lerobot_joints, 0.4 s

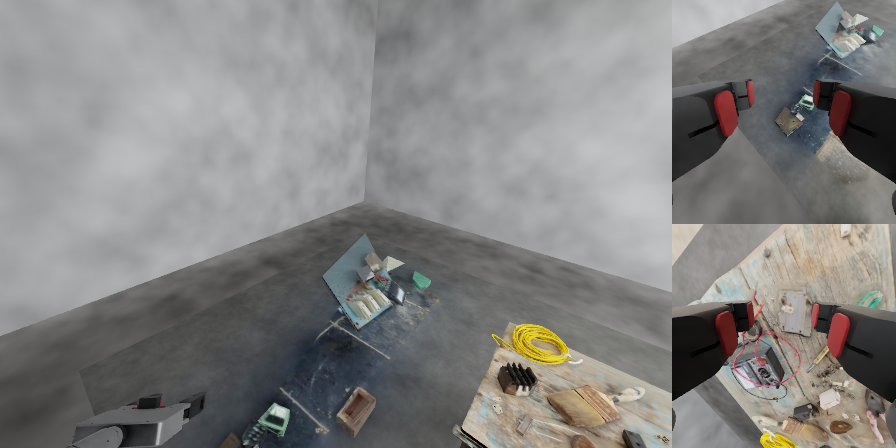R joints 123 -35 107 49 24 -91 -65, 288 -998 62, 8 -23 -97, -35 90 -25, 106. L joints -82 -95 102 -102 20 50 -19, 702 437 -8, 74 4 -67, 2 -100 -3, 106. Torso joints 542. Base. Camera 121 1 824, 92 -2 -40, 0 -100 3
{"right_j1.pos": 123.0, "right_j2.pos": -34.8, "right_j3.pos": 107.2, "right_j4.pos": 49.5, "right_j5.pos": 24.1, "right_j6.pos": -90.7, "right_j7.pos": -65.3, "right_grip.pos": 100, "left_j1.pos": -82.3, "left_j2.pos": -94.6, "left_j3.pos": 102.5, "left_j4.pos": -102.0, "left_j5.pos": 20.3, "left_j6.pos": 49.6, "left_j7.pos": -19.3, "left_grip.pos": 100, "t1.pos": 542.4, "forward.pos": 0.0, "left.pos": 0.0, "turn_left.pos": 0.0}

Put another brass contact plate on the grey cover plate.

{"right_j1.pos": 123.0, "right_j2.pos": -34.6, "right_j3.pos": 107.1, "right_j4.pos": 50.5, "right_j5.pos": 24.3, "right_j6.pos": -91.7, "right_j7.pos": -65.3, "right_grip.pos": 100, "left_j1.pos": -82.3, "left_j2.pos": -94.6, "left_j3.pos": 102.5, "left_j4.pos": -102.0, "left_j5.pos": 20.3, "left_j6.pos": 49.6, "left_j7.pos": -19.3, "left_grip.pos": 100, "t1.pos": 542.4, "forward.pos": 0.0, "left.pos": 0.0, "turn_left.pos": 0.0}
